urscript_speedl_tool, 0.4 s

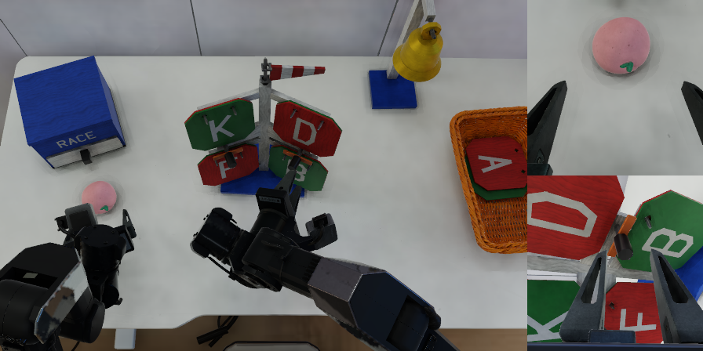R 52 861 321, 39 33 86, 24 87 -44, 36. L -305 963 281, -26 58 77, 95 0 33, 95. Camera 1035, 0 93 36, 100 0 0

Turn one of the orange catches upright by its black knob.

speedl(in_tool([-0.036, 0.000, 0.057, 0.37, 0.23, 0.05]), a=5) # right
rq_move(160) # right
speedl(in_tool([-0.002, -0.003, 0.000, 0.00, 0.00, 0.00]), a=5) # left
rq_move(0) # left
